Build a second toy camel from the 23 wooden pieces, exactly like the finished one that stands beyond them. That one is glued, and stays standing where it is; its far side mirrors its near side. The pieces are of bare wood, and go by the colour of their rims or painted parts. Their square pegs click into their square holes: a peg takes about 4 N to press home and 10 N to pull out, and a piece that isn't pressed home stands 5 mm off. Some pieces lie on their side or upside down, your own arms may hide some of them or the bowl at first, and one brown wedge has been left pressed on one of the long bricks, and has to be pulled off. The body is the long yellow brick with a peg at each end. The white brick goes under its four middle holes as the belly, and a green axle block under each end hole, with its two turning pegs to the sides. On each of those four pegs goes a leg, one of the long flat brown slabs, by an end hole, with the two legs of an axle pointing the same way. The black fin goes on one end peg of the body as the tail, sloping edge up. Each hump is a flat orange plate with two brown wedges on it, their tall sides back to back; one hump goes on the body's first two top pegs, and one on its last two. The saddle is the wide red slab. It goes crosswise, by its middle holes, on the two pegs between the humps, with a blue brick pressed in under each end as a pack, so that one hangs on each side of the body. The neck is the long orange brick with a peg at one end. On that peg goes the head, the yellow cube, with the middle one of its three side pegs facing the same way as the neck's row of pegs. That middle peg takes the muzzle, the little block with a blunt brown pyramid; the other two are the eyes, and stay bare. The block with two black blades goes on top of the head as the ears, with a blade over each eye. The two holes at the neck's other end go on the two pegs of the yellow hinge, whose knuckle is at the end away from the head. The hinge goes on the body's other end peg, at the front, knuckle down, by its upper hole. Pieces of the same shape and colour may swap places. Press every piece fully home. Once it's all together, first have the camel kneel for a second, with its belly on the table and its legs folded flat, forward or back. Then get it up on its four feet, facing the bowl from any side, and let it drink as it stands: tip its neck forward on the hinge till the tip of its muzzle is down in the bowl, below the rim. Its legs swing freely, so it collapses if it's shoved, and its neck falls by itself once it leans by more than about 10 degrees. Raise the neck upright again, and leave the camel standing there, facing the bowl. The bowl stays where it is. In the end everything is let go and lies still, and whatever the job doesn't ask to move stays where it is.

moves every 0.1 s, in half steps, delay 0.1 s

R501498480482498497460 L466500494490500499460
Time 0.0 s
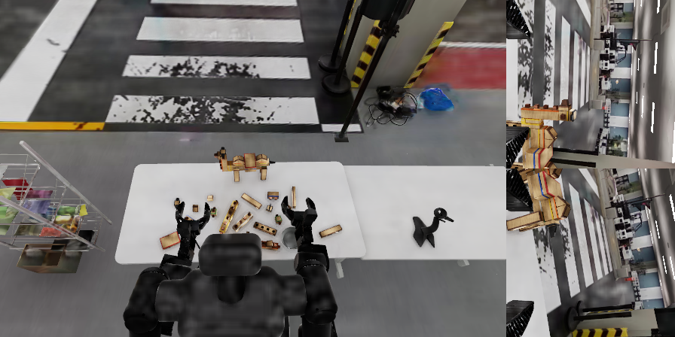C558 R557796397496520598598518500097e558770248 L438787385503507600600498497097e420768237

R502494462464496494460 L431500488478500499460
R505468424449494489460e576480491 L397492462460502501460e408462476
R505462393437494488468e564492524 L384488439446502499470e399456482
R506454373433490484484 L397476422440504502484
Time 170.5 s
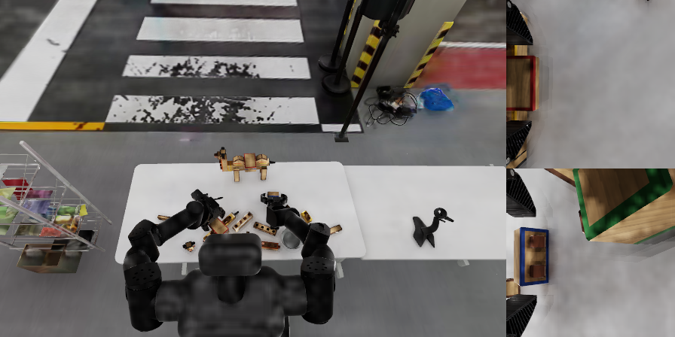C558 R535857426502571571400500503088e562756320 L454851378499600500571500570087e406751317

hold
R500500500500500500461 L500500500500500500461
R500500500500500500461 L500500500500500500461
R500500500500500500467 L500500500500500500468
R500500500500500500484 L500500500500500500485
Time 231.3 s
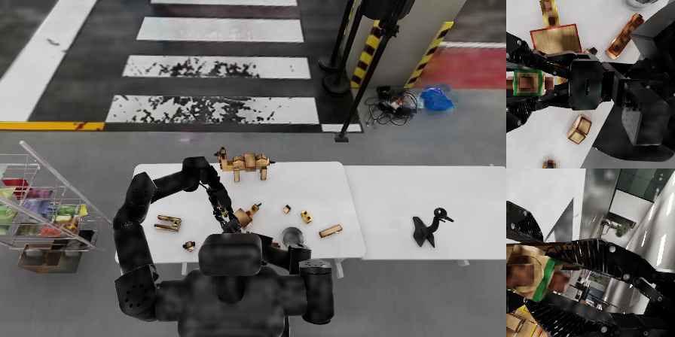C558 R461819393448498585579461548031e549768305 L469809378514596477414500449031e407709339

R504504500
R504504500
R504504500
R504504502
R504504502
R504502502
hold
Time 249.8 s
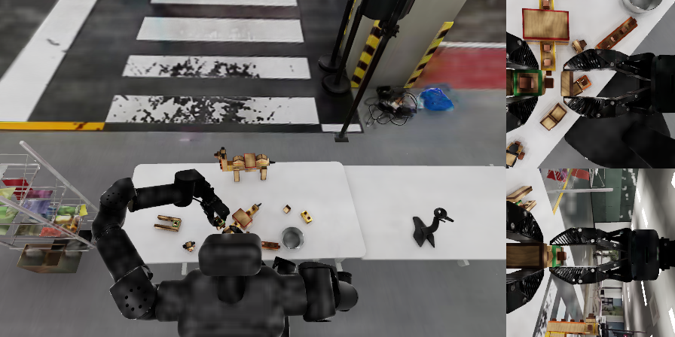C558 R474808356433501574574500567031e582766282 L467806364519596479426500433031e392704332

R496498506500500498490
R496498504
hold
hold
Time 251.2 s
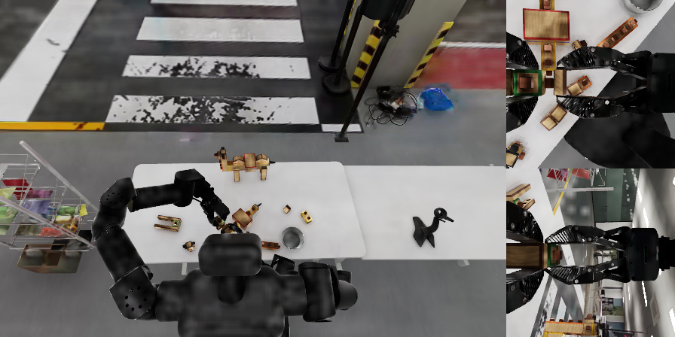C558 R472807358433501574574500567031e582766283 L467806364519596479426500433031e392704332

R496500504
R498500504
hold
hold
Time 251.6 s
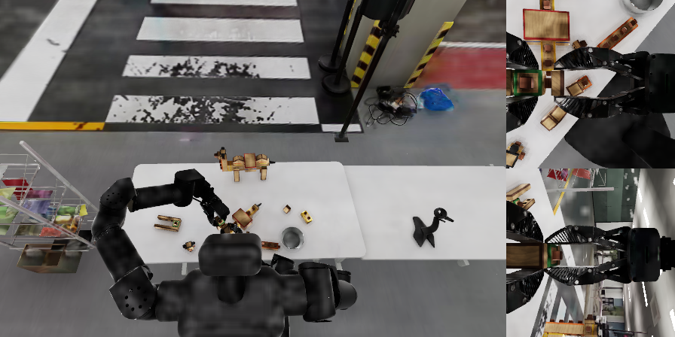C558 R472807358433502574574500567031e581766283 L467806364519596479426501433031e392704332

hold
R498500504
R494502506
R493502508
R493502508
R493502510
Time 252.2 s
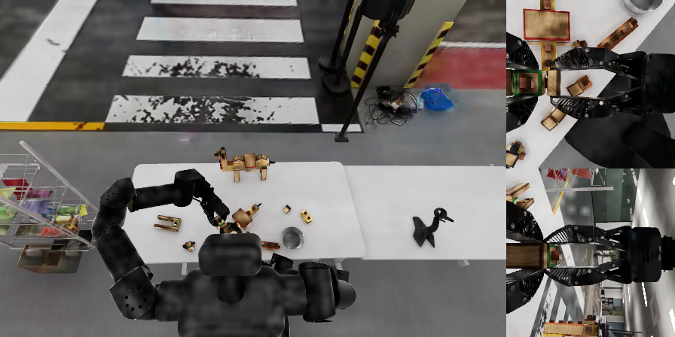C558 R471807359433501574574500567031e580766284 L467806364519596480426501433031e392704332

R493500510502500500490
R493500510
R491500511502498502490 L504500496
R491500513 L506500494
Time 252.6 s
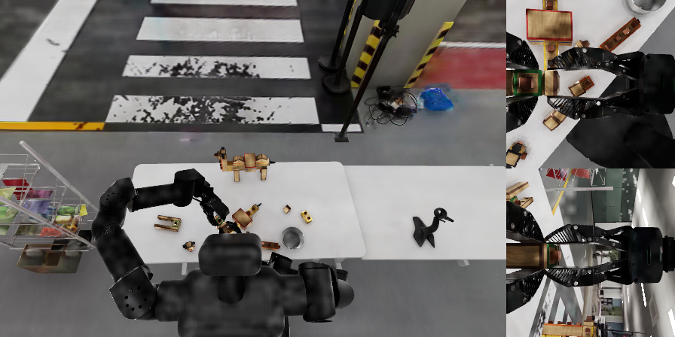C558 R470808360432501574574499568031e579767284 L466807365519596480426500433031e392704332

R491498513 L507498492
R493496510 L509498489
R494496506 L511498487
R500496502 L513498485
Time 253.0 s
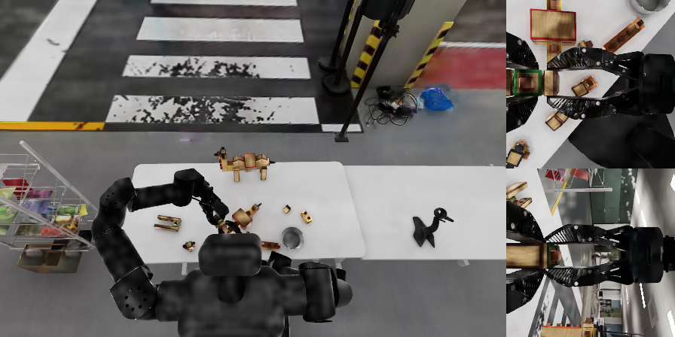C558 R469808361432500573573499568031e578767285 L465807366518596481427500432031e392704332

R504496498500502498490 L513498485
R508496494 L513498485
R506496494 L511498487
R506498494498502500490 L507500490
R505498492 L505500492
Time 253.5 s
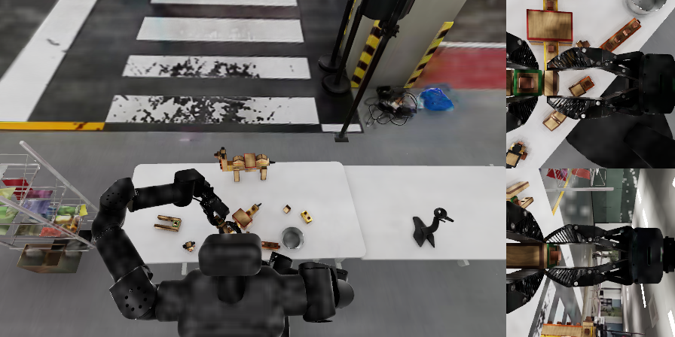C558 R470808360432501574574499568031e579767284 L466806365519596480426501433031e392704332

R504500494 L504500494
hold
hold
hold
R500500500500502500518
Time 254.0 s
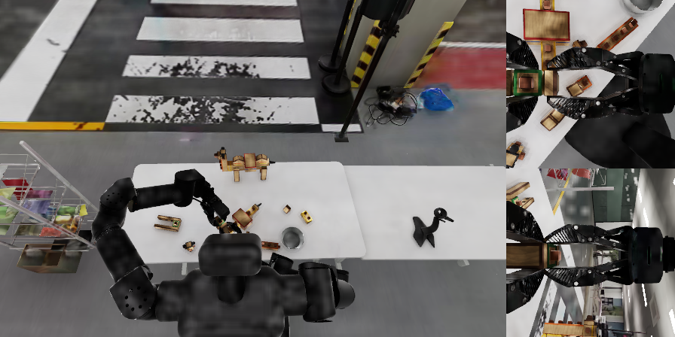C558 R470807360433501574574499567031e580767284 L467806364519596480426501433031e392704332

R500500500500502500518
R500500500498500500514 L496500504
R500502498498500500506 L493500512
L493500512
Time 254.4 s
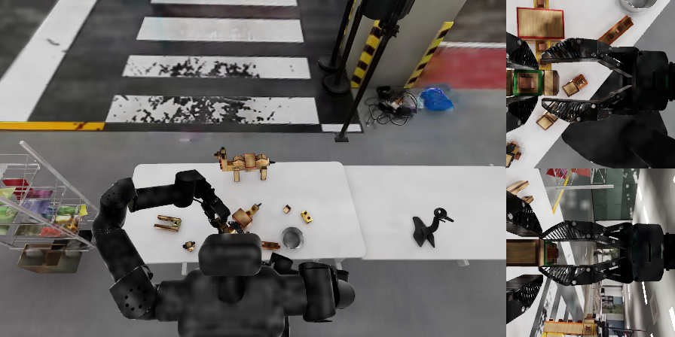C558 R471807360433501575575500567046e580767284 L468806362520596478425500434031e392704332

L495500508
L496500506
L498500504
hold
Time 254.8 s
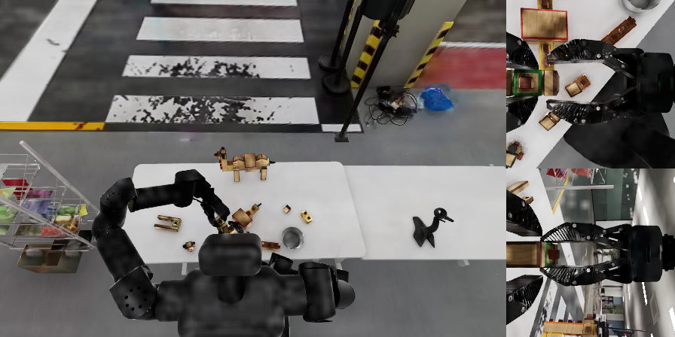C558 R471807360433501575575500567047e580767284 L467806363519596479426500433031e392704332

hold
R504496494
R509490489
R513482483
R515478481
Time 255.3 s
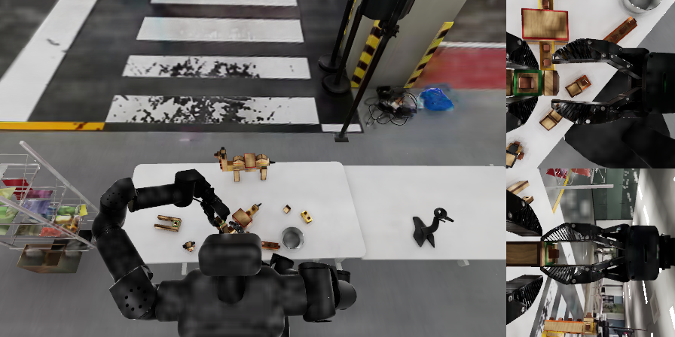C558 R472806359434502575575500566047e582766283 L467806363519596479426500433031e392704332

R517474477 L496500500500490500490
R518472475 L494500502500478500490
R518468475502498500500 L490500499500468498490
R516466475 L486500499500464498490
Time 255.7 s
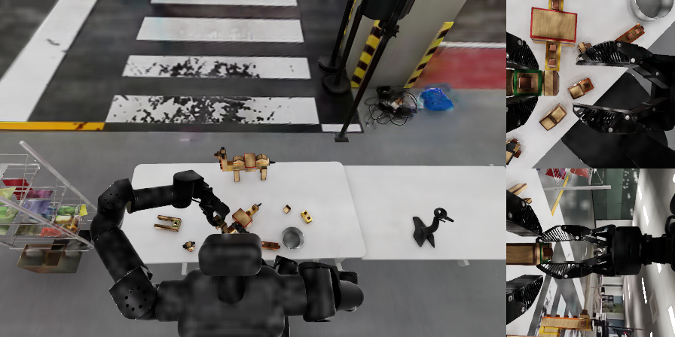C558 R476801355434501575575499566047e587763281 L465807365521596482434500425031e390704330

R509478485 L478502499498462498490
R502490494 L476502500500462498490
L472504500500462500490
L472502498498462498490
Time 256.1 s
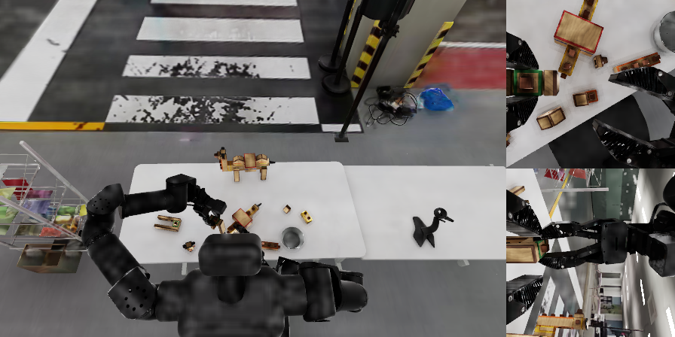C558 R477798352433501575575499567047e591760280 L460807366526596489458501409031e384704326

L472504502498462498490
L468506502500460498490
L470506500500462498490e474522470
L468506500498462498490e476524469
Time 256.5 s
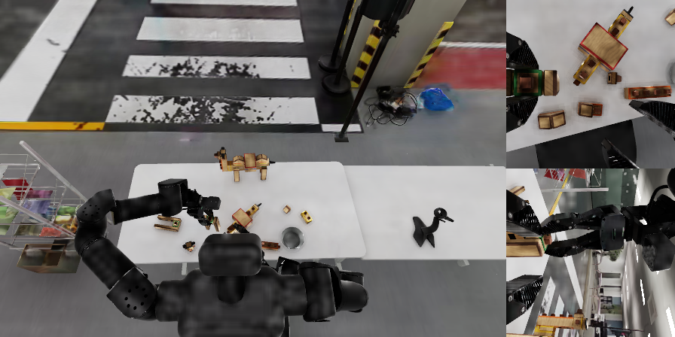C558 R477798352433501575575499567047e591760280 L453808368528596497486501401031e379706321

L470506502498462498490
L468506504500460498490
L468506504500460498490
L466508504500462498490
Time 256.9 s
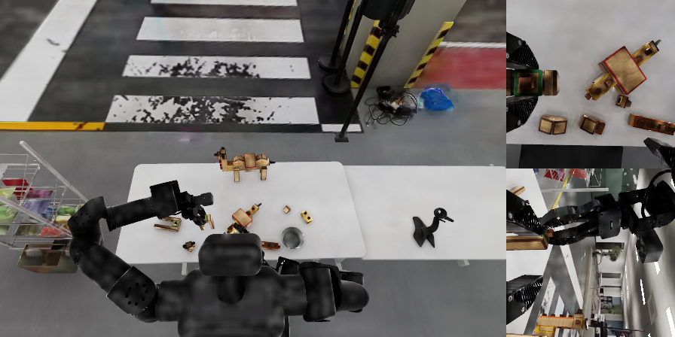C558 R477798352433501575574499567047e591760280 L446809369529596505512501401031e375709316

L466508506500462498490
L464508504500460498490
L462510506500460500490
L462510508500460500490
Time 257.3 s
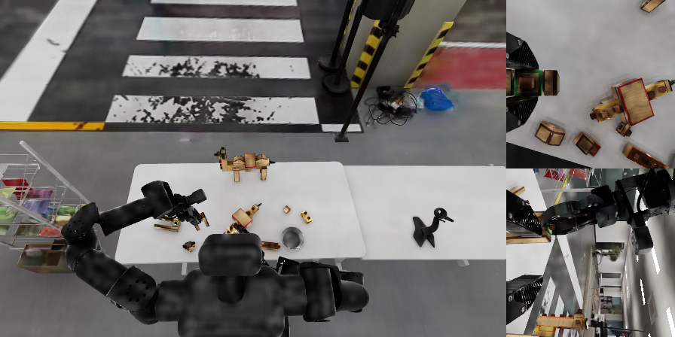C558 R477798352433501574574499567047e591760280 L438811371527595514543501410031e372712311

L464510508500460498490
L462512508500460498490
L462514506498460498490
L462514506500460498490
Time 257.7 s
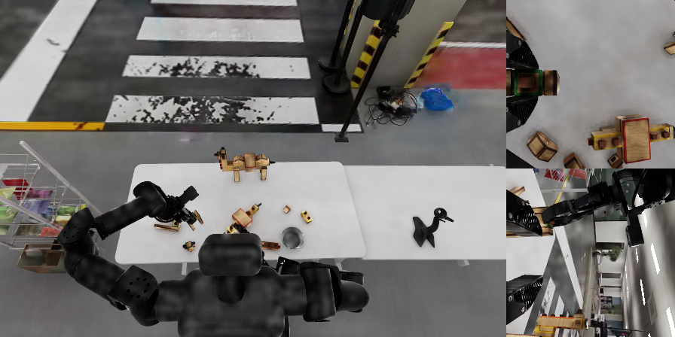C558 R477798352433501574574499567047e591760280 L430813372522595521568501426031e370715307

L465516510500460500490e493524478
L464518506500460500490e495524480
L470520506500460498490
L468522504500460498490
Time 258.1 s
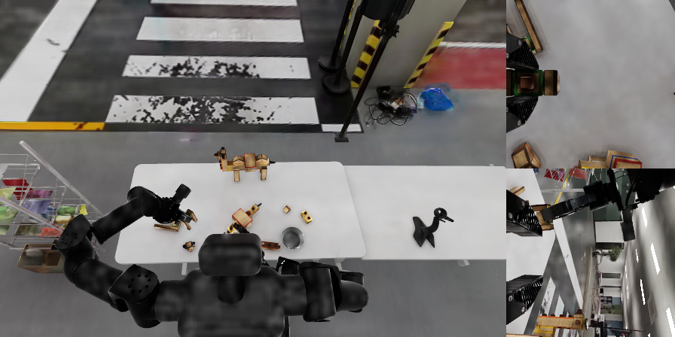C558 R477798352433501574574499567047e591760280 L422816374515595527586501449031e369718303

L472526504500460498490
L474528502500462498490
L486520499498476498490
L494518498498486500490
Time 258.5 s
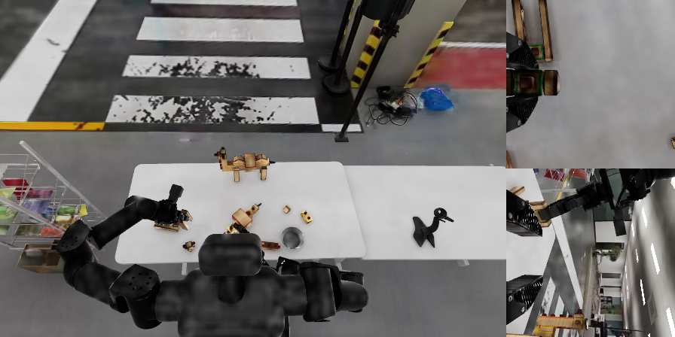C558 R477798352433501574574499567047e591760280 L417820375508595530596500473031e368721301

L498518502500488500490
L502520498500488498490
L500520498500490498490
L502514498
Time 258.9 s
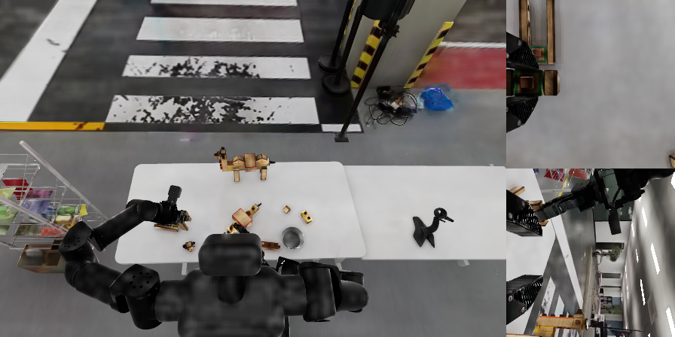C558 R477798352433501574574499567047e591760280 L416823376506595531598500482031e368722301

L502512496
L502514498
L502518498
L504512498
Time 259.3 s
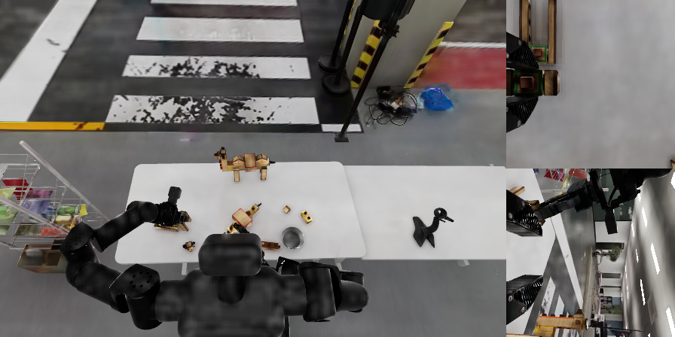C558 R477798352433501574574499567047e591760280 L416826376505595531599500483031e369723301

L504506498
L504502498
L502502498
L502502498
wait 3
L506510500
L510520497500498500490
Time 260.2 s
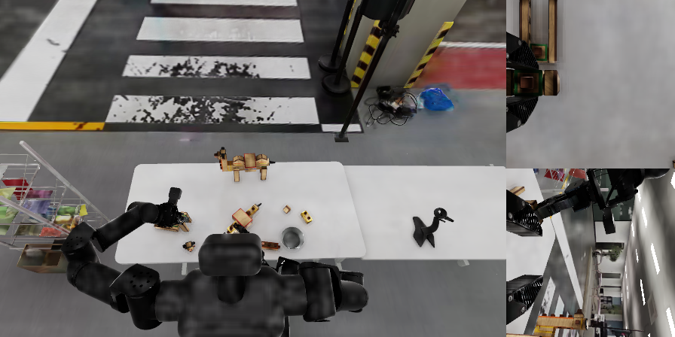C558 R477798352433501574574499567047e591760280 L416827376506595531599500483031e369724301

L510520495
L506516498
L504510500
L504508498
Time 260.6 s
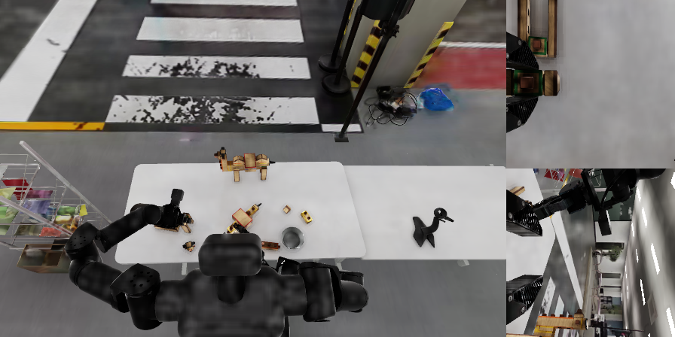C558 R477798352433501574574499567047e591760280 L418830376506595531599499484031e370726302

L512508493
L521508491
L531508486
L537508484
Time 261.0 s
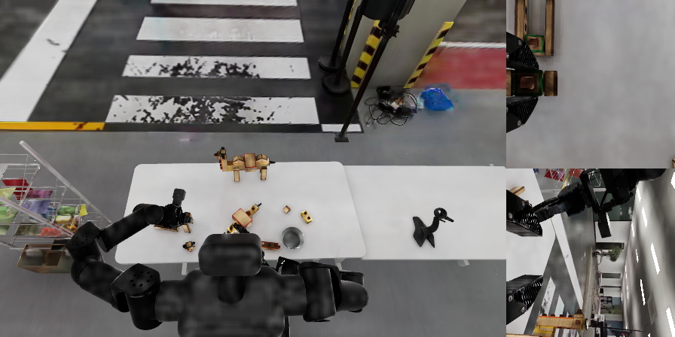C558 R477798352433501574574499567047e591760280 L420830376504594533599501485031e371727303

L543508481
L547508481496502496490
L549510481
L553514479
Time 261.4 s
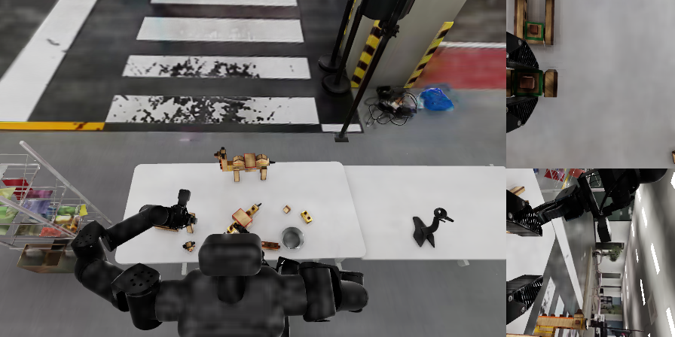C558 R477798352433501574574499567047e591760280 L426830376504594533599501485032e373729304

L561522478
L557528476
L543532479
L537536482
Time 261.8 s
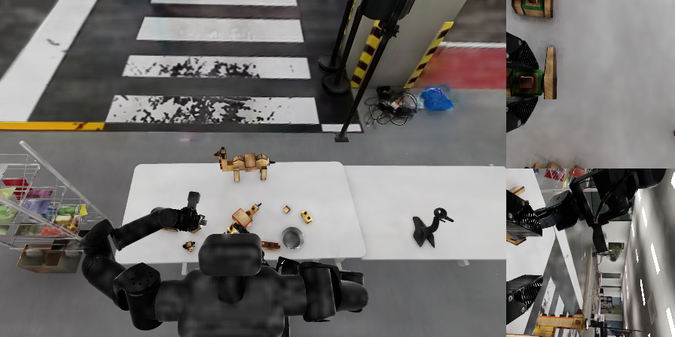C558 R477798352433501574574499567047e591760280 L438833373507594532599498484031e377733307

L533538488
L536536492
L530538492e528536502
L528540492e528536500
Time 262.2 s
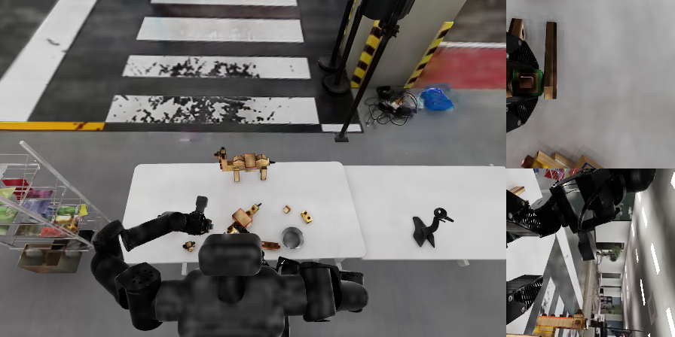C558 R477798352433501574574499567047e591760280 L445840371506595531599499484031e382738309

L524540494
L518536497
L510526497
L506522496
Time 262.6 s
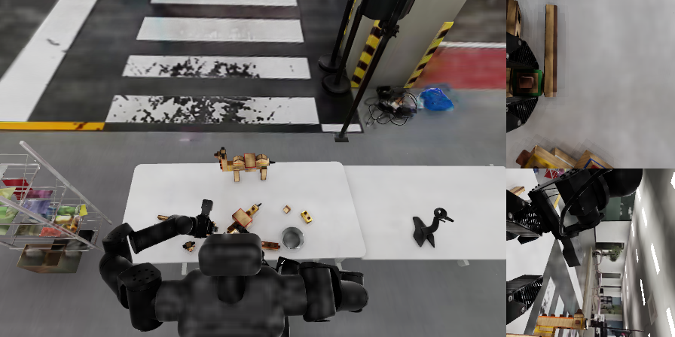C558 R477798352433501574574499567047e591760280 L450847370506595531599499484031e387744310

L506522498
L506520498
L504514496
L504514496
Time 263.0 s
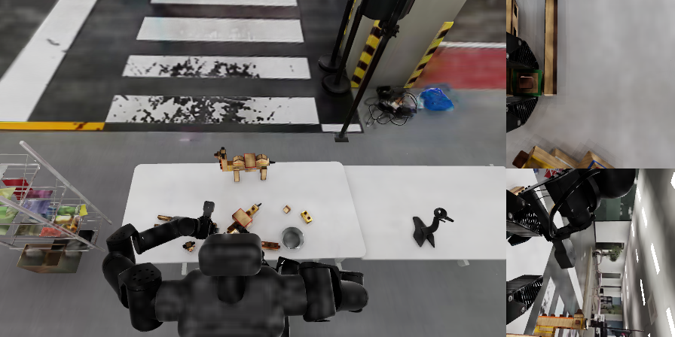C558 R477798352433501574574499567047e591760280 L451851370506595531599499484031e389746310

L504516498
L502514498
L502512498
L502512498
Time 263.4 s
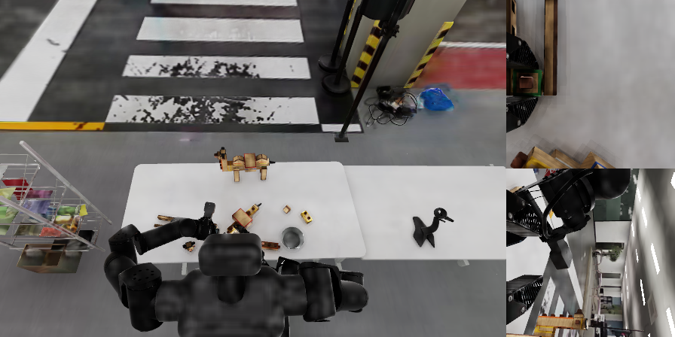C558 R477798352433501574574499567047e591760280 L452853370506595531599499484031e390747310

L502508498
L500504498
hold
hold
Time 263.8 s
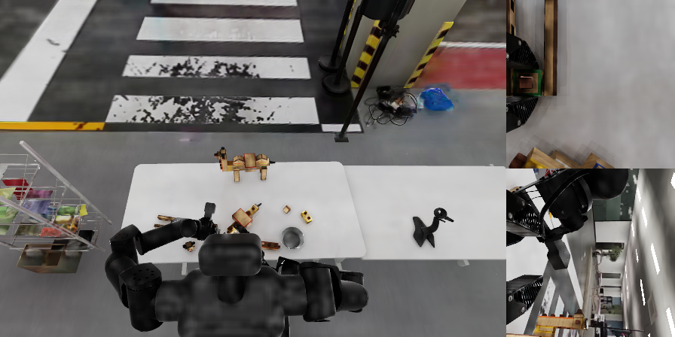C558 R477798352433501574574499567047e591760280 L452854370506595531599499484031e391747310

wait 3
R530500500 L500502498500500500517
R558500500 L500502498500500500517
R592504500 L500500500500500500514
R608502499 L500498502500500500506
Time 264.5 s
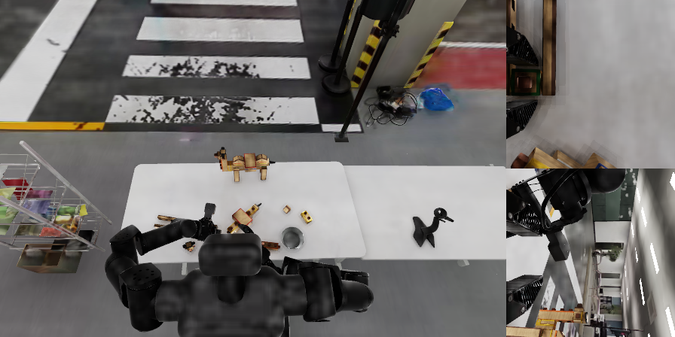C558 R485797352433501574574499567047e596756280 L452855369506595531599499484043e391747310

R618506502 L500484502
R618508502 L500470502
R618508500 L502450504500508502500
R620508500e535454480 L504438504500514502500
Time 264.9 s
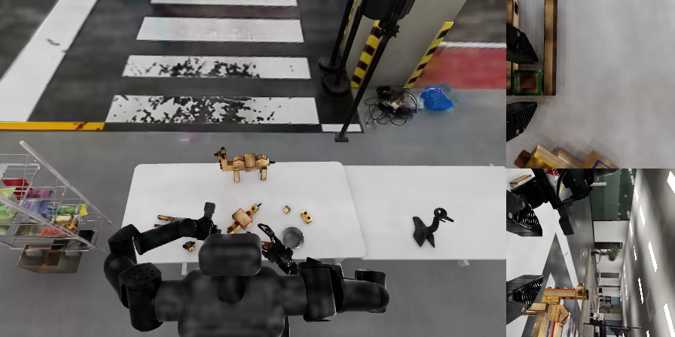C558 R508797353433500574574500567047e606746278 L452851369506595530599500483047e390746311

R602506499e527464480 L521436511500536506500
R584506501 L533440512499558510500
R544504499 L547444515499566510500
R516506499 L547450517499564510500
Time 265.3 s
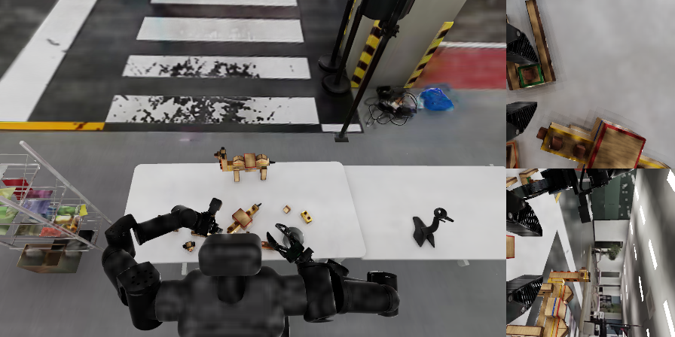C558 R526797353433501574574499567047e610740276 L457840369509596526589503454047e390739317

L549458515499564512500
L549460517499564512500e556468555
L553464517499564512500e559464552
L555466515499564512500
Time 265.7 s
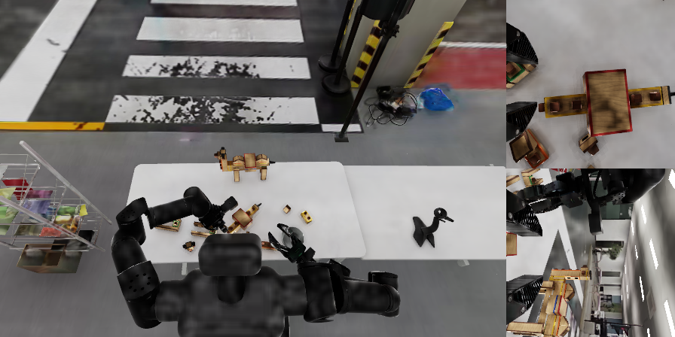C558 R527797353433501574574499567047e611739276 L467832371513597518558508419047e400731329

L555470515499564512500
L551474513499564512500
L551478513499566512500
L549480513499566514500
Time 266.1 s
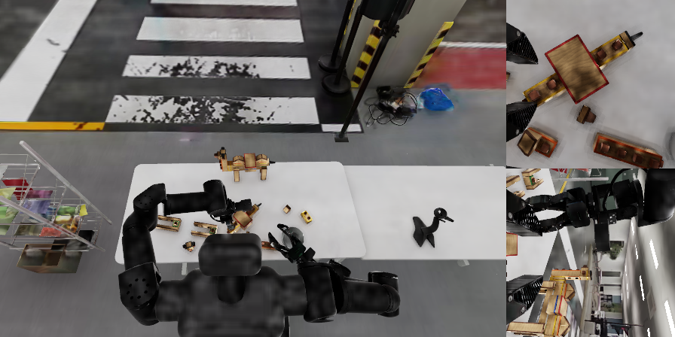C558 R527797353433501574574499567047e611739276 L480827373513599510514508401047e413721338

L545484515499564514500
L543488515499564514500e559468514
L539498516499564512500e553486507
L543504509497562510500
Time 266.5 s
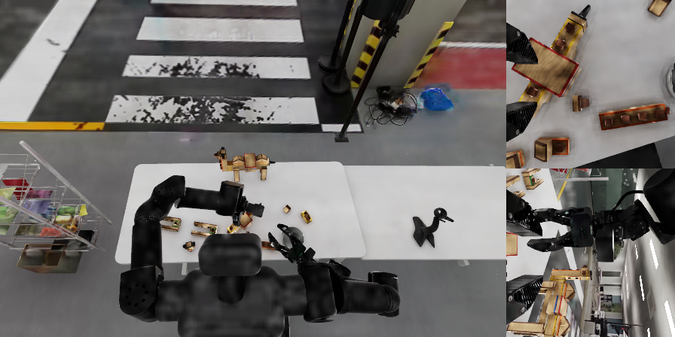C558 R527797353433501574574499567047e611739276 L491824375507600503465506406047e427711343

L529518512499562512500
L523530515499562512500
L506538508499534508500e517546491
L496540504500508504500e495558490
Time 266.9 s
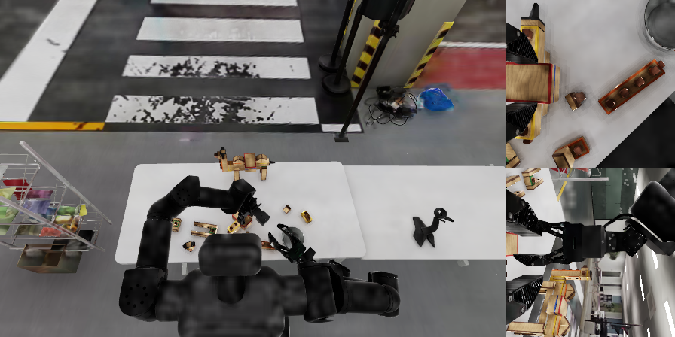C558 R527797353433501574574499567047e611739276 L497828377500600500429500430047e437712343

L500526494
L506508496
hold
hold
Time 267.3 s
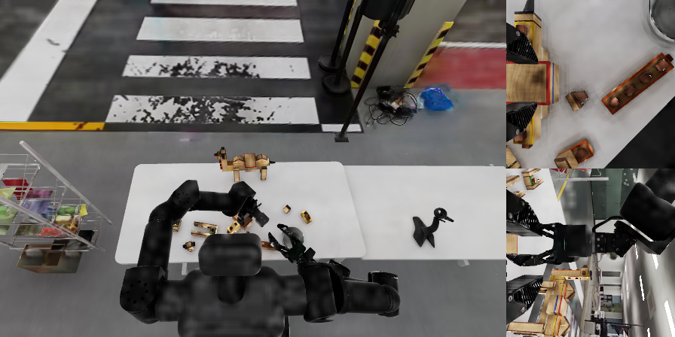C558 R527797353433501574574499567047e611739276 L497832377499600500428499430047e437718342

hold
L502516498500500498540
L502532498500500498540
L500530498500500500531
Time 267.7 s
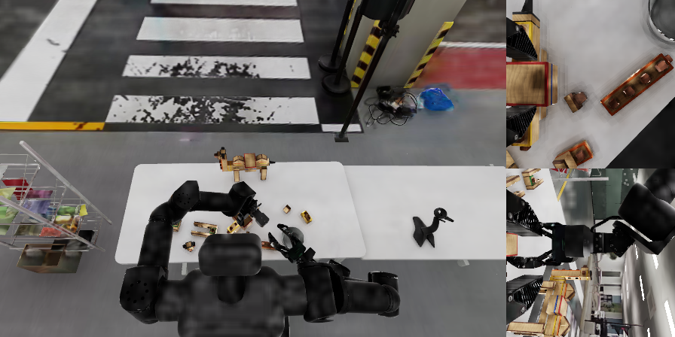C558 R527797353433501574574499567047e611739276 L497834377500600500428500430065e437720341

L498524500500500500514e493538488
L500522502e489542487
L501524492
L504514494
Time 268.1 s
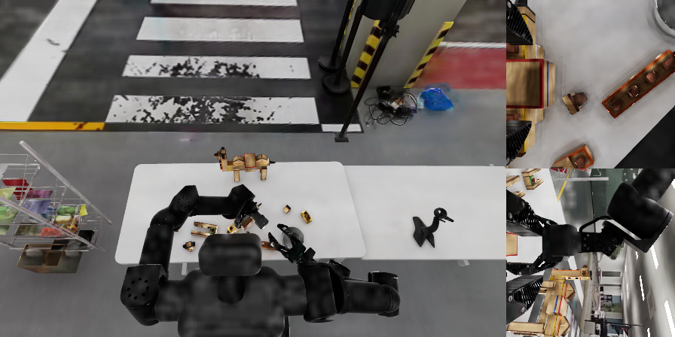C558 R527797353433501574574499567047e611739276 L497839377500600500428500431087e436726339

L500512500
L502514502e497526490
L500514500e495530488
L502512494
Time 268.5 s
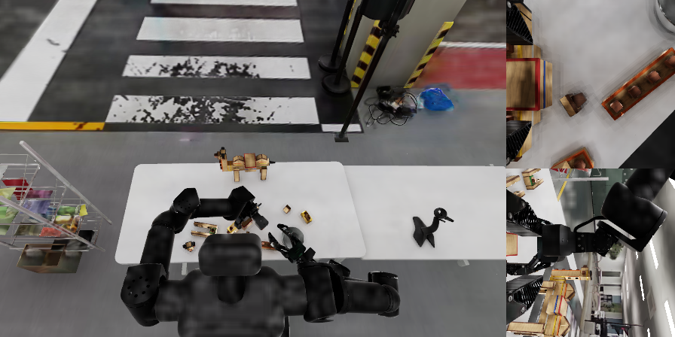C558 R527797353433501574574499567047e611739276 L497842377500600501428500431087e437729338

L500510498
L500506502
hold
hold
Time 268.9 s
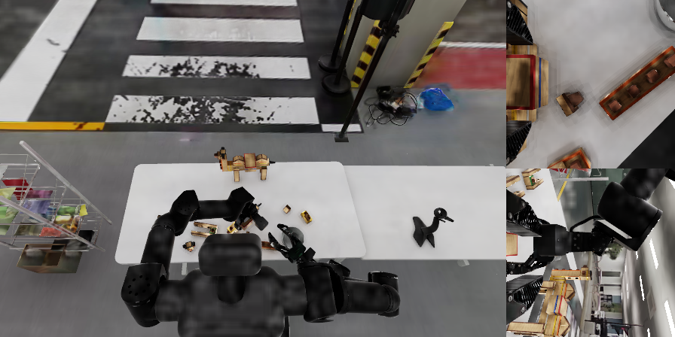C558 R527797353433501574574499567047e611739276 L497843377500600500428500430087e437732337

hold
hold
L500500500500500500461
L500500500500500500461
L500500500500500500468
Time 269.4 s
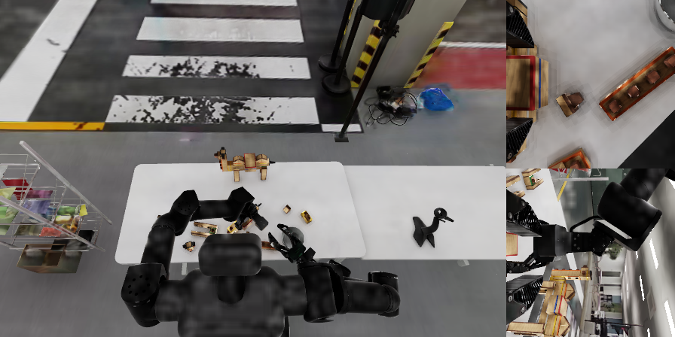C558 R527797353433501574574499567047e611739276 L497843377500600500428500430072e437732337

L500500500500500500485
L500500500500500500486
L500500500500500500486
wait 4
L500484500
L500470500
L490448503500482500490
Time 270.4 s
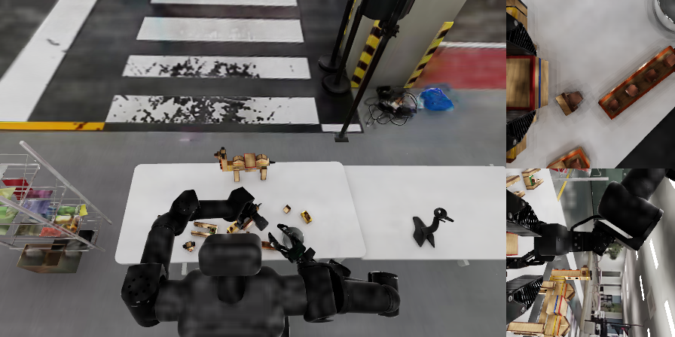C558 R527797353433501574574499567047e611739276 L497843377500600500428500431063e436731337

L482438505500464500490
L460442507502448498490e444502498
L442452506502436498490e435514490
L424466499498430498490
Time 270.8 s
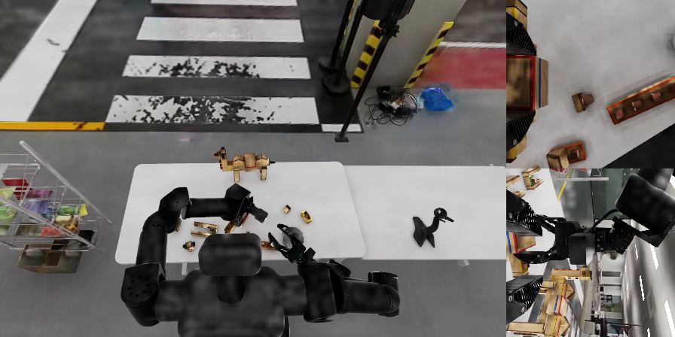C558 R527797353433501574574499567047e611739276 L490832378499600501452500412063e427729338

L424470499498434496490
L416474505500434498490
L412478506500432498490
L410482506500430498490
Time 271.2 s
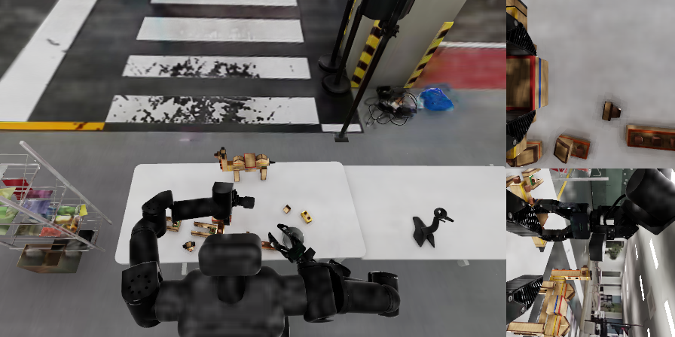C558 R527797353433501574574499567047e611739276 L472827379499600500500500400063e416732335

L408486508500430498490
L408490508500430496490
L408492506500430496490
L402494510500430500490
